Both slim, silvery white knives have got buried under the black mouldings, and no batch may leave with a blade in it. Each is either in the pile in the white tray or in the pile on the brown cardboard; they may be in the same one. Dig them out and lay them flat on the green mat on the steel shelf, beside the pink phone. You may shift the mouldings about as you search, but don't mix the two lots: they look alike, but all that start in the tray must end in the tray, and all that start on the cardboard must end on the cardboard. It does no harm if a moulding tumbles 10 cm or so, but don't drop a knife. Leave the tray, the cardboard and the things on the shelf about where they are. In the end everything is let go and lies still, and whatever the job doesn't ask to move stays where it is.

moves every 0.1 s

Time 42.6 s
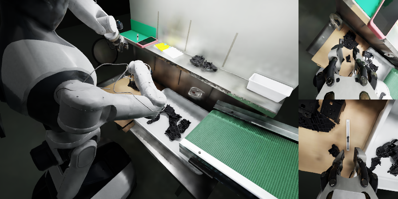C545 R493673445516595528586501449029e502607353 L459608484526577559596479484027e385505437

R515485479e514499478 L513526488497504503505
R519484475 L515533485497505504500e524515513
R512489485 L509521490498503502500
R513494484 L509521490497503502500
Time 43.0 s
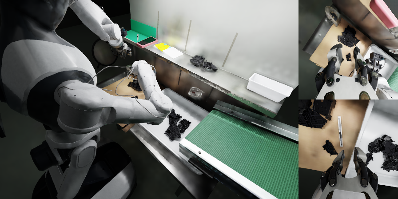C545 R499669437516595528586501449029e507607344 L463618479526579555596482480031e393509440

R516497476 L513525489497504503500
R522498470 L515532486496505504500
R513499481 L511521491498503503500
R513498482 L510521491498503503500
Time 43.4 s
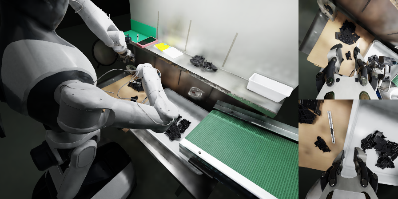C545 R506668428516595528586501449029e511606334 L468627475525582551596486475031e401514442

R516498476 L514526489497504503500
R523498471 L515532486496504504500
R513498482 L510520491497503502500
R513498482 L509521491497503502500e511516509
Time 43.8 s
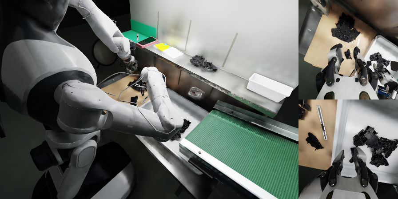C545 R512668418516595528586501449029e514604324 L473637471525585546595488471031e408521443

R516498476e506490475 L513526489497504503500e516522509
R523498470e506489469 L514532486496504504500
R515498481 L510521491498503502500
R514498482 L510521491498503502500
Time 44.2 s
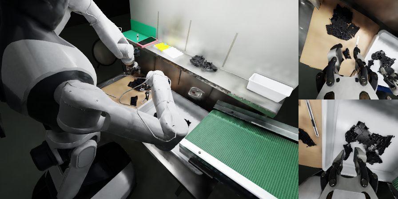C545 R519667409516595528586501449029e515601314 L478647467524588542594491467031e414529445

R516498476 L514526489497504503500
R523498471 L514532486496504504500
R513498482 L509521492498502503500
R505499494 L509521491498502503500
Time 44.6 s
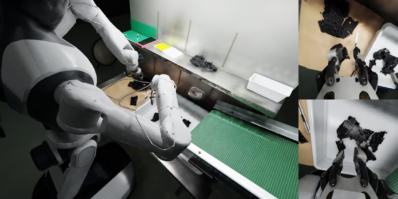C545 R526667400516595528586501449029e515599306 L482657463521590538593494463031e420537445

L513526489497504503500e512527504
L514532486496505504500e513533505
L509521491497502502500
L509521491497502502500
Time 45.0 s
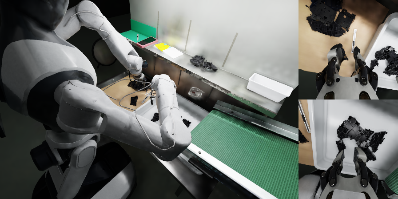C545 R525667400516595528586501449029e515599306 L487666459520592533591496458031e425547445

L513526489497504503500
L514532487497504504500
Re502495501 L508521493498502503500
Re502494501 L506521495499501502500e503525503
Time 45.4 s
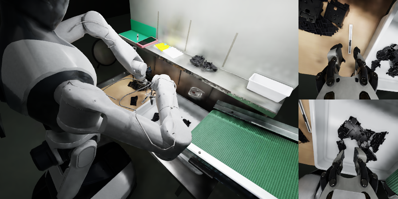C545 R525667401515595529586501449029e515599306 L492676455517594529588498453031e429556442

R502499499 L506525496499502502500e503530503
L505528492497501502500
L504519495
L501515498
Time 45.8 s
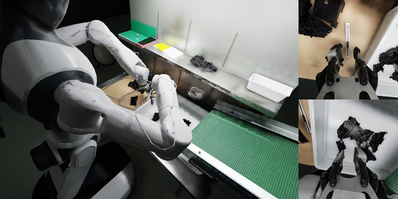C545 R526667400516595528586501449029e516598306 L494685453516595527588499452031e430566442

L499514500
L499513500
L500511500e497513504
L500509500e497512505
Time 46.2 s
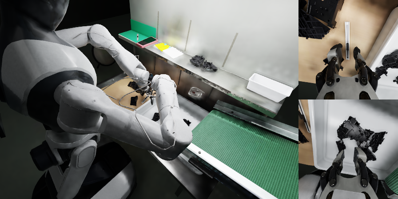C545 R526667400516595528586501449029e516598306 L494689453516595528587499451031e431570442

L499508499
L500507500
L500508501
L499507500
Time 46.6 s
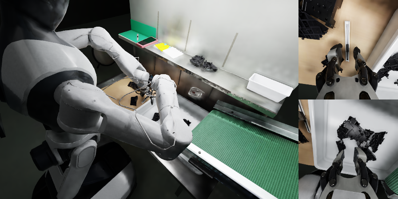C545 R526667400516595528586501449029e516598306 L494692453516595527588499452031e430573442

L499504500
hold
hold
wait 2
L500506500499501500500
